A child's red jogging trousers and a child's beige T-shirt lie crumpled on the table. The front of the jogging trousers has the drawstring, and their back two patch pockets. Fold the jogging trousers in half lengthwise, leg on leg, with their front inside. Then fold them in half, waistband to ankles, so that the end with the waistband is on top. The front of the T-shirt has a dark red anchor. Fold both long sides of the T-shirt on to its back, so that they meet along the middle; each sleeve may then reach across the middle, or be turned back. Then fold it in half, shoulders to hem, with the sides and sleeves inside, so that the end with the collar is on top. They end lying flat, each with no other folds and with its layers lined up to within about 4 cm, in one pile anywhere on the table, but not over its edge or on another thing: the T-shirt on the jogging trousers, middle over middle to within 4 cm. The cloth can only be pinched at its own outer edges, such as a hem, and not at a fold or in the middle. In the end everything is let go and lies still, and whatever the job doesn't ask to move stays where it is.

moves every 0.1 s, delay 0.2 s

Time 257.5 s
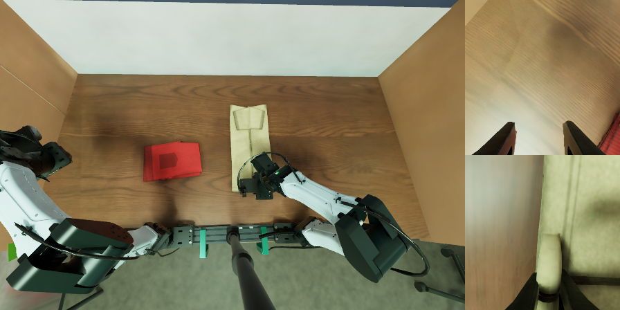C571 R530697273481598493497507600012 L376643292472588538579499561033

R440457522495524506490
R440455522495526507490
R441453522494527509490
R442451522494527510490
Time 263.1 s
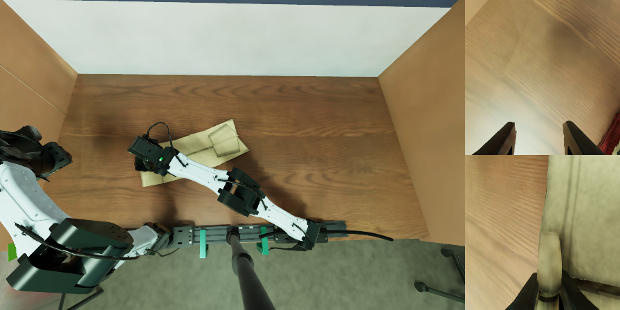C571 R417686298432573507573566514012 L376643292472588538579499561033

hold
hold
hold
R501500500499500500521
R501500500499500500521
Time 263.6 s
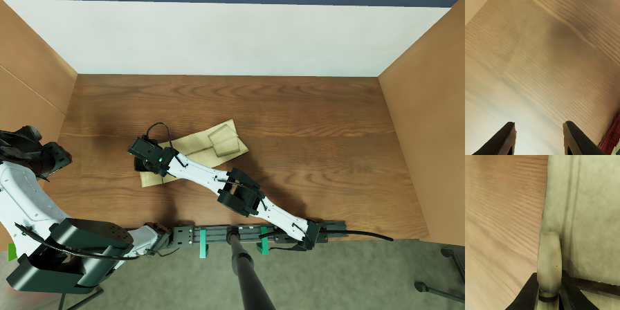C571 R416685298432573507573566514012 L376643292472588538579499561033

R501500500499500500516
hold
hold
hold
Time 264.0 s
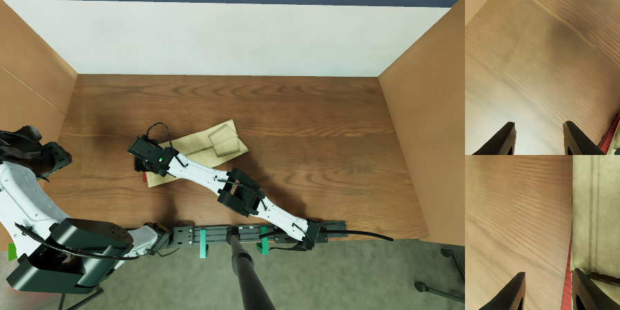C571 R416685298432573507573567514031 L376643292472588538579499561033

hold
hold
hold
hold
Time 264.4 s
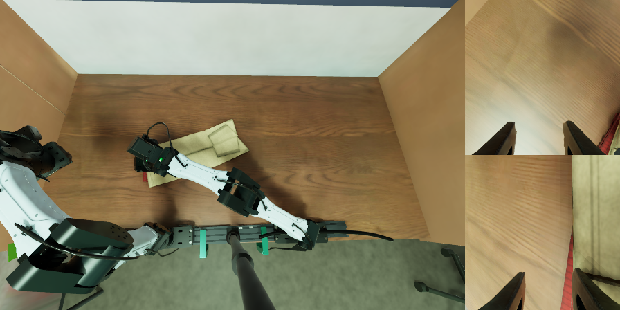C571 R416685298432573507573567514031 L376643292472588538579499561033

hold
R510488500 L511500502
R520477498501500499500 L523500505
R525460497 L532500505
R513451502503499504500 L524497503
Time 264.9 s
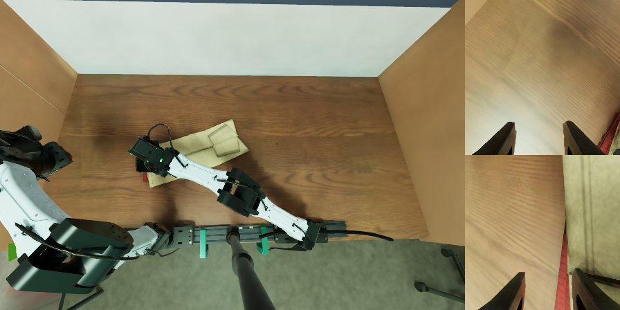C571 R419688297434575506575564513031 L377644292472588538579499561033

R518452506506500502500 L523496501500498501500
R531465505507500497500 L526499501498497500500
R542472504507500492500 L533501502498498499500
R530475507507500495500 L523499500499497500500
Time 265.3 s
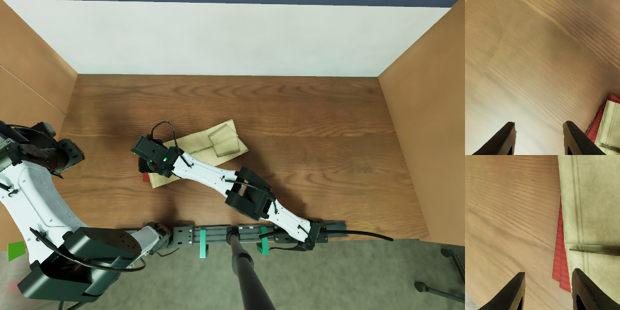C571 R425680295435576506576564513031 L385643295473588539580498559033

R529472509509500496500 L522500499499496501500
R535473508510501494500 L526502499498496501500
R543473507510501491500 L532502501498497500500
R530473509510501495500 L521501498499496500500
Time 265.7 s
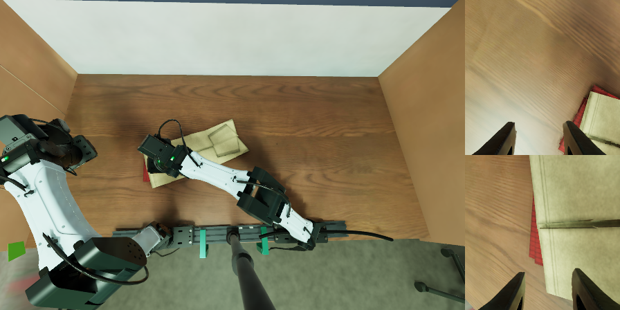C571 R436676294442581508581557515031 L394643297474589538581498558033

R530473510510501495500 L520501498499495501500
R536476509510501493500 L524504499498496500500
R545477508510501491500 L531504501498497500500
R532477509509501494500 L520502499499496501500
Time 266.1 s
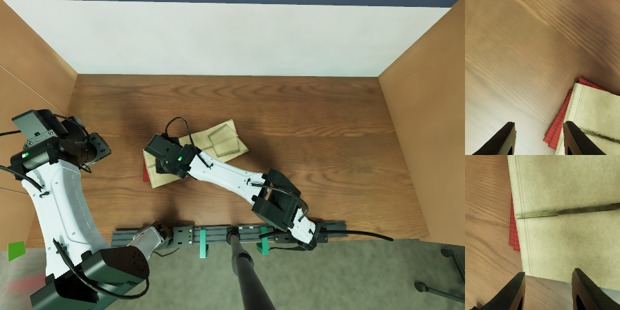C571 R446672294449585512585549518031 L403643299475589538581498558033

R532475509510501494500 L520503498499495501500
R537477508510500492500 L523504499498495501500
R545478507510501490500 L529505501498496500500
R532478509509501494500 L518503498499495501500
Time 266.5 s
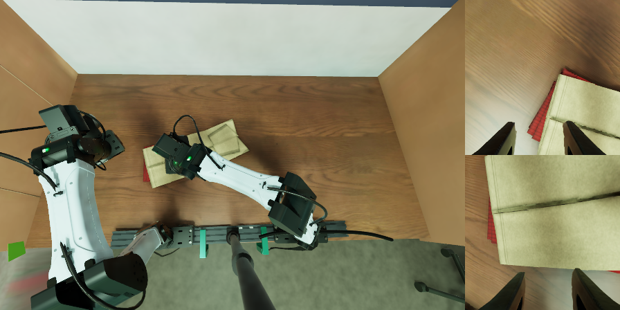C571 R457668294456588517589540519031 L412644301476590537582498557033

R533478509509501494500 L518504498499495501500
R539480507509500492500 L521505499499495501500
R547480506509501489500 L528506501499496501500
R533480508509500493500 L517505498499495501500
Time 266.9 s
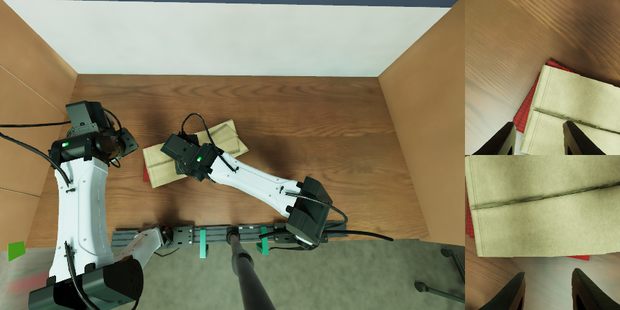C571 R468664294464591522592532521031 L421645303477591536582498557033

R533479508510500493500 L517505498498495502500
R539482506509500491500 L520506499498495502500
R548482506510501489500 L527508503498496501500
R534482508509501493500 L515507502498495501500
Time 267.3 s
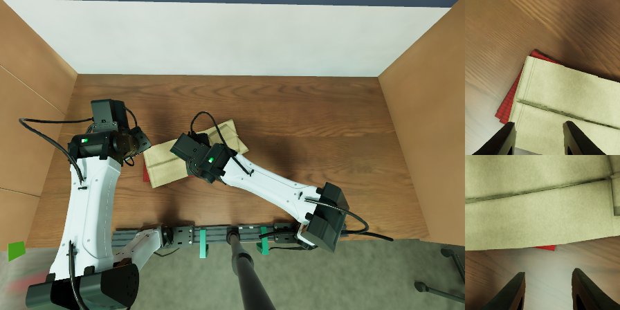C571 R479660294472592526595523522031 L430646305477591535582498557033

R535483507509501492500 L515507502498494502500
R540486505509501490500 L519505504499495502500
R549486504509501488500 L526505507499496502500
R536485506509501492500 L515501506500496502500
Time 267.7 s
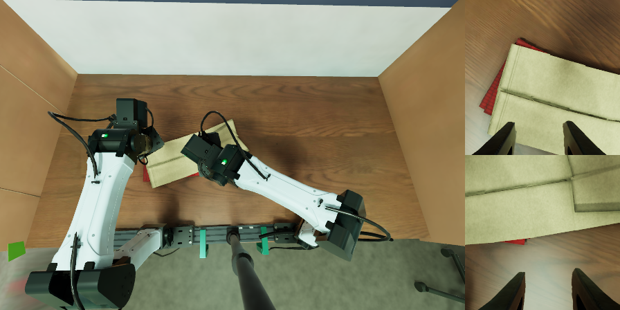C571 R490657294480593531597513522031 L439649306478592533582499557033

R536486506508502494500 L515498508501495502500
R541489504506503494500 L519497509502496502500
R549489502505505493500 L527499511502497502500
R536488503505503495500 L517499508502496502500
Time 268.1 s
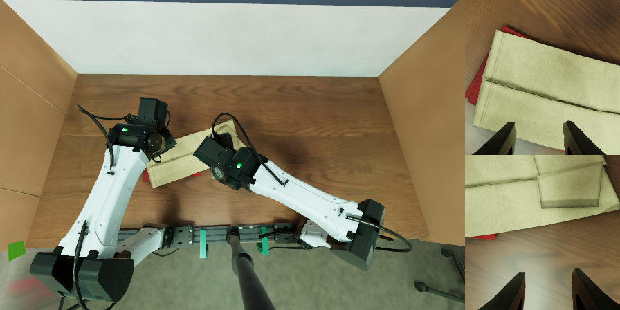C571 R501655293487592536598505521031 L447651307478593530582501557033

R535490502504504497500 L516498509502495502500
R540494501503506497500 L520497510502495502500
R549494500502508497500 L527499512501497501500
R535493501502505498500 L517499509502496501500
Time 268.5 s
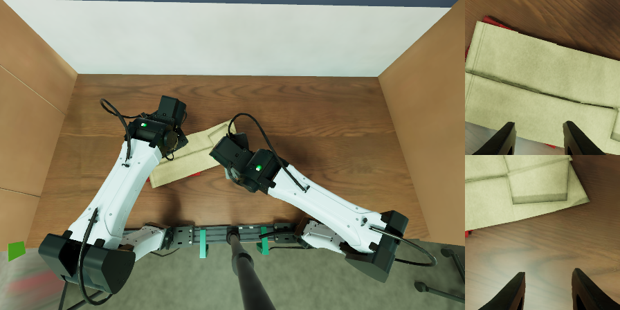C571 R513653293492592538599502517031 L455653309478593529582501557033

R534494500502505498500 L517499509502496502500
R538498497501506498500 L521498510502497502500
R547499495500507498500 L528500512502497502500
R533497497501505499500 L518500509502497502500
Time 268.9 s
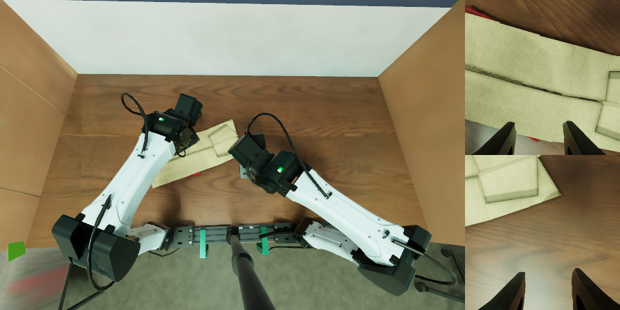C571 R524652292495592539600502509031 L463654311479594528582501557033

R532498496500504499500 L518501508502497501500
R536501495499504498500 L521501510502497501500
R545501493499506498500 L528504511502498501500
R531499495500503498500 L519503508501497502500
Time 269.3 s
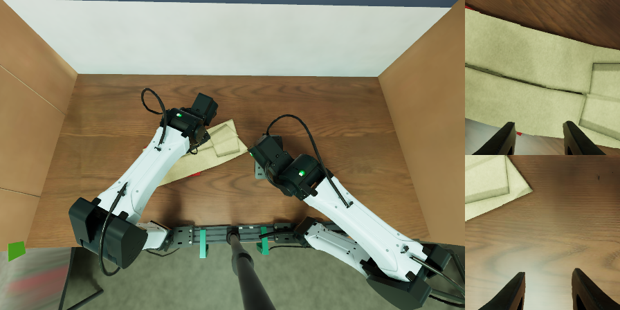C571 R536652291498592539600502500031 L471656313480594528582501557033

R530500495500503498500 L517504508502497502500
R535502494498504498500 L520505510502497502500
R544502492498505499500 L527509511502498502500
R530500494 L519507509502498502500
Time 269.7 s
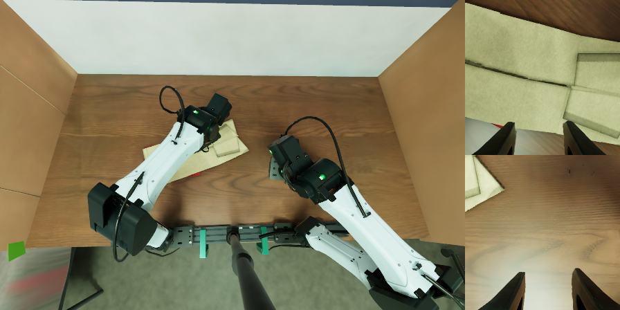C571 R548652290502592539600501492031 L479658315480594526582501557033

R528501493499501499500 L517508509503497502500
R533503493498502498500 L520508511503497501500
R541504491497504498500 L526512512503498501500
R528502493 L519509509503498502500
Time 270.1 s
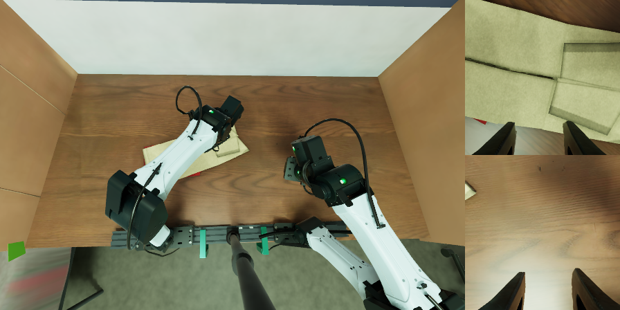C571 R560652289504592538599502484031 L487662316479595525582502558033

R527502493498500499500 L519510509503498502495
R531503492498501499500 L522509512504498501495
R539503491498503499500 L526514513503498501500
R525502494 L518511509503498502500
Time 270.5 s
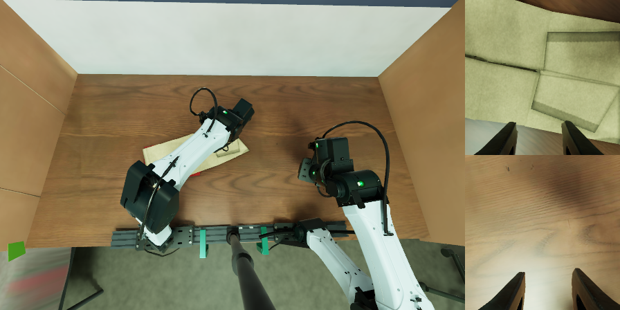C571 R572653287508593537597502476031 L494667318479595525582503558030

R525502494498499500500 L518511509503498501500
R530503494498500500500 L522511511503498501500
R538503493498502499500 L528514512503499501500
R524503497 L519512508502499502500
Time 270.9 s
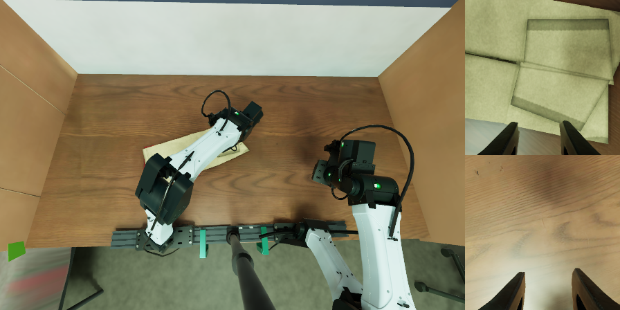C571 R583653285510593535595501468031 L501671319480595524581503558029

R524503498498498500500 L518512507502499502495
R530503497499500501500 L521512510503498501495
R536502497499502500500 L525514510503499501500
R526500499 L519513506502499502500
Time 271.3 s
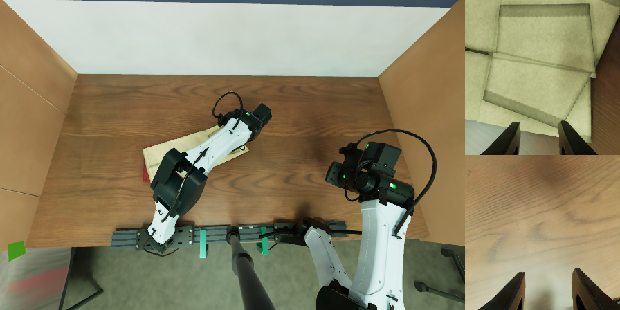C571 R595654282513594532592500462031 L508676322480595524582502558026

R521497501500498500500 L515511506502499502500
R521495502501499499500 L513508507502498502500
R522493504502500499500 L512508506502498502500
R520490505503500498500 L511509504502499502500
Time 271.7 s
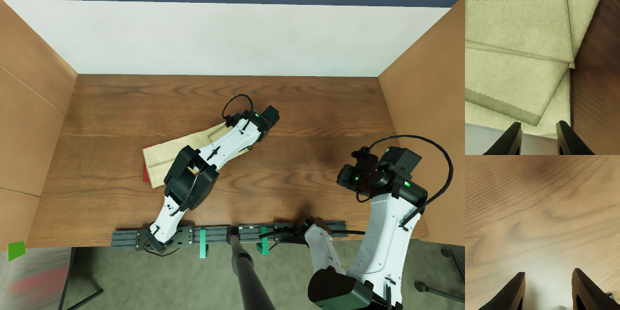C571 R603657280513595529590501457031 L515680323481595525582501558025

R517489506503499498500 L509508503
R515489506503499498500 L507506504
R514489506503499498500 L506505504
R514489505503499498500 L506505504502499502500
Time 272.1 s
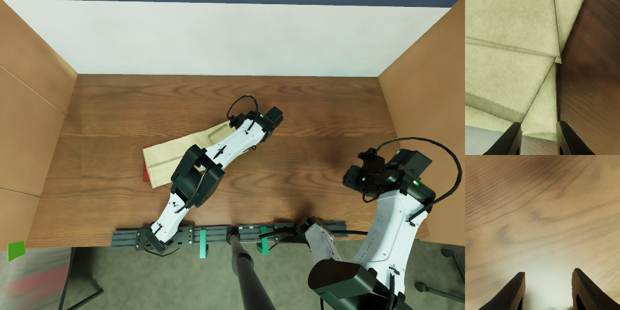C571 R608658279513595528589501455031 L519683324481595525581501558025

R514489505503500497500 L506505503501499503500
R514489506502500497500 L506505503501499503500
R511489506502499498500 L504505503
R510490506502499498500 L502504502
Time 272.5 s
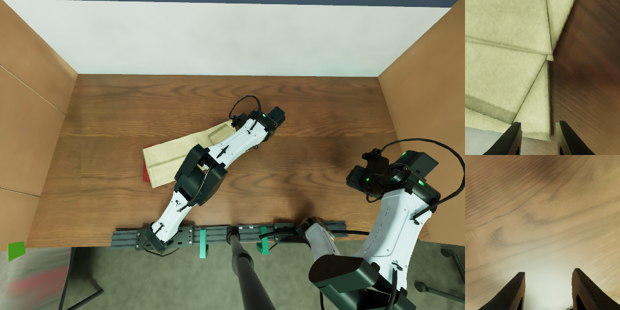C571 R611658279513595527589501454032 L521684325481595525581501558025

R507490505503499498500 L501502501
R506489505503499497500 L501502501
R506489506503499497500 L501502502
R506489506503499497500 L500502502
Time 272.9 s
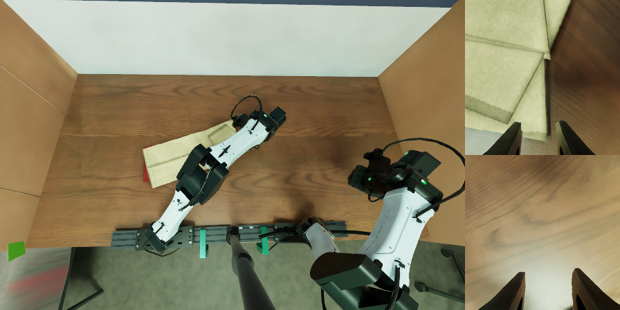C571 R612658279513595527588501453032 L521684325481595525581501559025

R505491505502499498500 L499501501
R503495502
R501498501
hold
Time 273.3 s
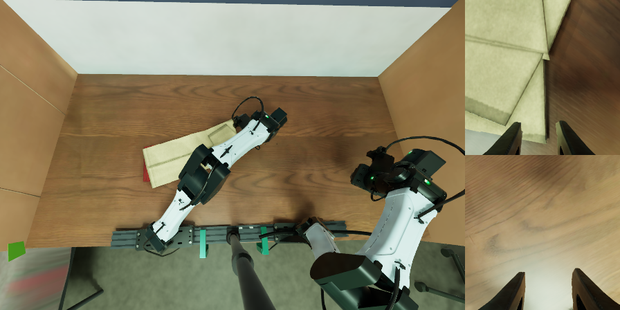C571 R614655280515594529589500454032 L521685325479594526581502559025

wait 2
L500509500
L499517501
L497522499
L494522496497500502500
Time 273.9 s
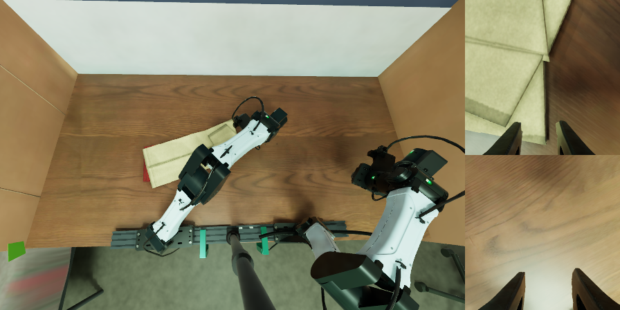C571 R614655280515594530589500454032 L522685326479594527581501559025

L493522495497500502500
L494520496
L493519495497500502500
L493519495497500502500
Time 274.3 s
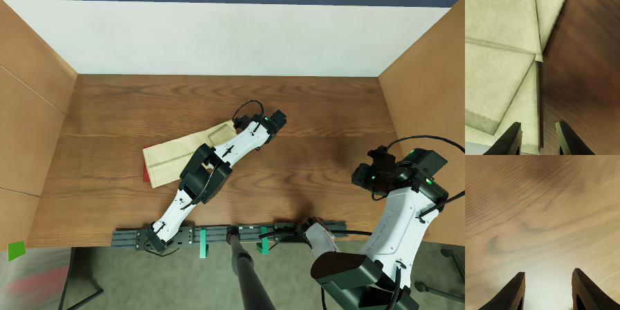C571 R614655280515594530589500454032 L522689327480594528581500559025

L493519496497500502500
L493519496497499502500
L493519496497499501500
L493516496
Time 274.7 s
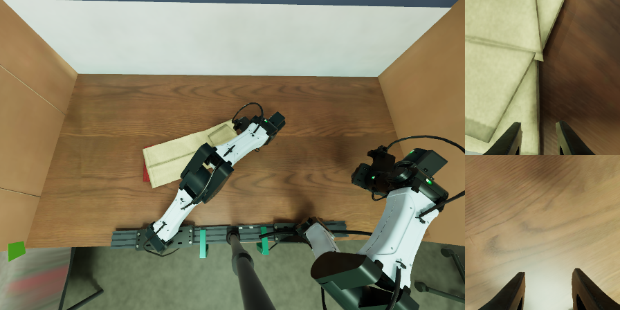C571 R614655280515594529589500454032 L522692326480594527581500559025

L492513495
L493510495
L493509496
L494509496
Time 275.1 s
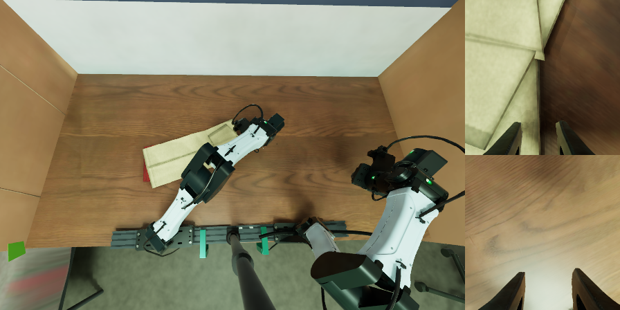C571 R614655280515594529589500454032 L522694326480594527581500559025

L494509496
L496507496
L498504498
L499502499
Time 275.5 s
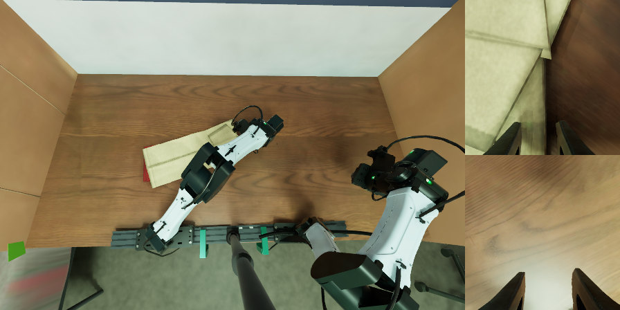C571 R614655280515594529589500454032 L521696325479594526581502559025

hold
hold
L499501500499500500476
L499501499499500500476
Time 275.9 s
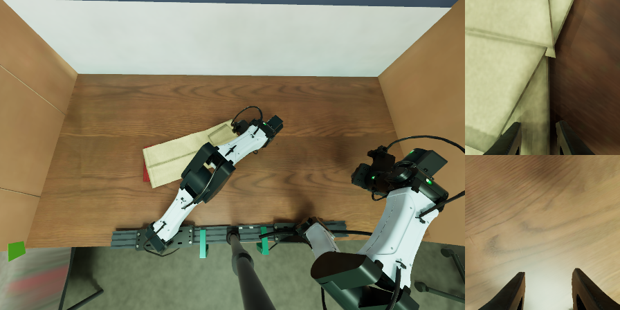C571 R614655280515594529589500454032 L521696325479594526581502559024

L499501499500500500489
L499501500500500500489
L499501500500500500489
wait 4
L498478500502501497490
L498456500504503494490
L491436497507504490490
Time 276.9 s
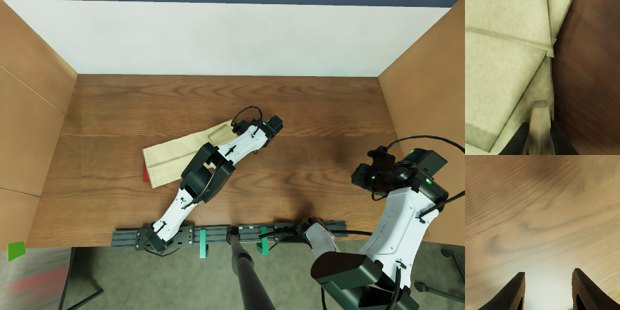C571 R614655280515594529589500454032 L521696325479594526581502559012

L487418498512504486490
L492428502512503488490
L487431500512504487490
L480439495512505487490
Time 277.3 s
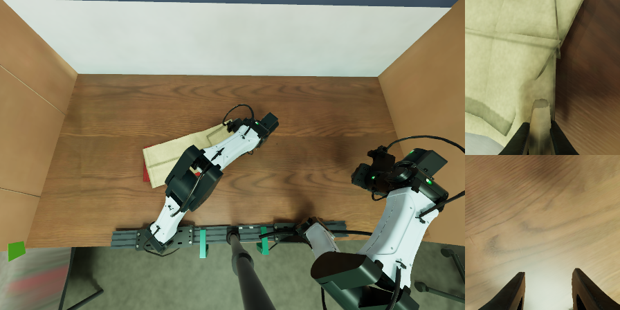C571 R614655280515594529589500454032 L517684322487595529581493558012

L469436488512505486490
L466427488514505484490
L462429486515506483490
L458438483514506483490
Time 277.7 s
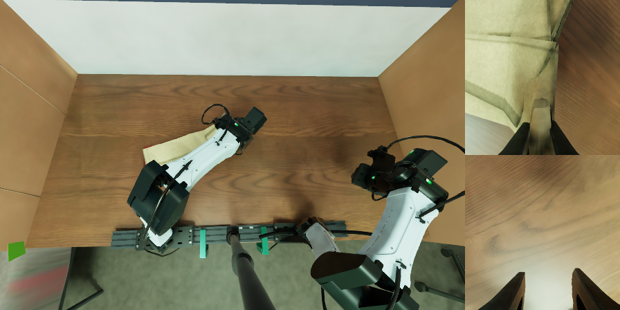C571 R614655280515594529589500454032 L509669320501593538580476556012

L460453482512506486490
L465462482510507488490
L470469483510507489490
L469473483510507489490
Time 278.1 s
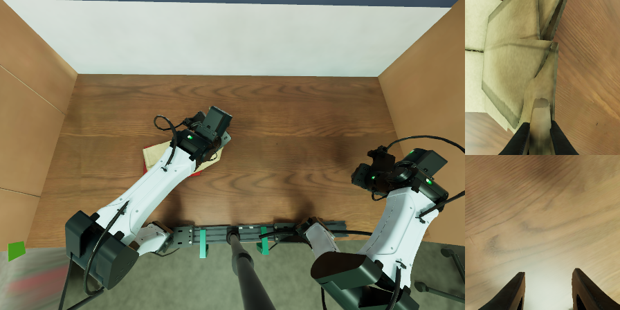C571 R614655280515594529589500454032 L493654315517586548574456551012

L469474483510507489490
L469475483511508489490
L470478483511508489490
L471481481511509489490
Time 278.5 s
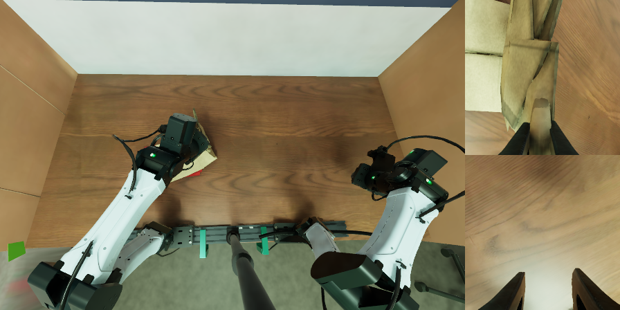C571 R614655280515594529589500454032 L480650310527580553568445548012

L472482481512509489490
L474486481512510490490
L475489482513510490490
L476492481513511490490
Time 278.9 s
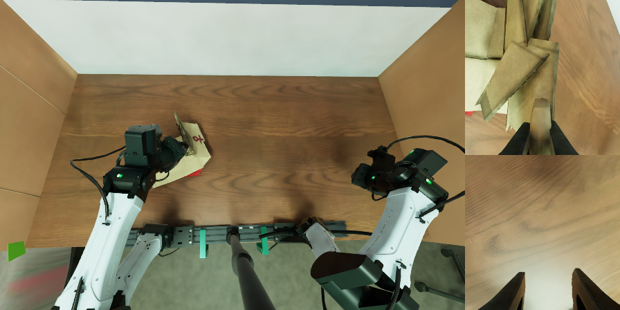C571 R614655280515594529589500454032 L466648304536572559560434545012

L477496481513511490490
L479498482514512490490
L480499483516512490490
L482504486517511491490
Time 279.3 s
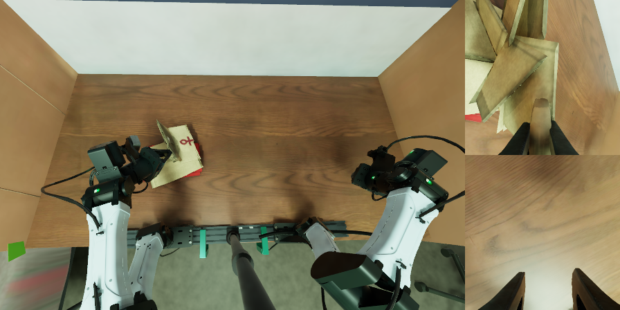C571 R614655280515594529589500454032 L452651299544564563549424542012

L483507488518511492490
L484508489518510493490
L483511492519509494490
L483514495521507496490
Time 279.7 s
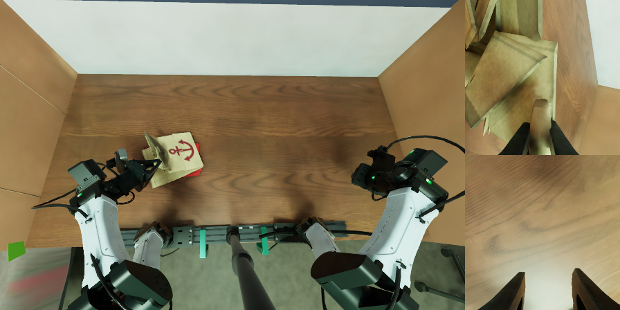C571 R614655280515594529589500454032 L443658293554553565536415538012

L483515497521506498490
L488507499519505502490
L488505501518504504490
L487503503517503504490
